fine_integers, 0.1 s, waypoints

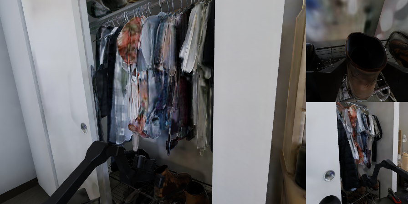R 601 16 -100, 88 -22 -43, -23 -97 4, 58. Camera -31 -444 489, 79 59 -18, 59 -81 -6
60078,1552,-9983,25186,-2619,15830,5847

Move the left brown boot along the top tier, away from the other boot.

60250,1784,-10270,25176,-2658,15921,2179
